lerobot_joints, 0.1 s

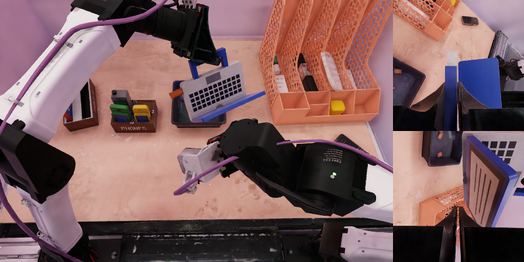R joints 66 69 62 -37 30 -63, 230 -67 249, 71 36 -60, 56 23 80, 0. L joints -28 113 121 -47 47 -3, 371 -26 313, 14 -88 -45, -78 -38 50, 14. Camera -24 18 701, 48 -1 -88, -1 -100 0
{"right_j1.pos": 65.9, "right_j2.pos": 68.5, "right_j3.pos": 62.1, "right_j4.pos": -36.7, "right_j5.pos": 29.7, "right_j6.pos": -62.6, "right_grip.pos": 0, "left_j1.pos": -27.9, "left_j2.pos": 112.7, "left_j3.pos": 120.6, "left_j4.pos": -47.1, "left_j5.pos": 46.9, "left_j6.pos": -3.5, "left_grip.pos": 16}

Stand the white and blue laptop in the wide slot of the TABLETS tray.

{"right_j1.pos": 65.4, "right_j2.pos": 67.6, "right_j3.pos": 58.1, "right_j4.pos": -25.6, "right_j5.pos": 33.3, "right_j6.pos": -74.0, "right_grip.pos": 0, "left_j1.pos": -28.0, "left_j2.pos": 112.6, "left_j3.pos": 120.5, "left_j4.pos": -47.4, "left_j5.pos": 46.9, "left_j6.pos": -3.9, "left_grip.pos": 0}
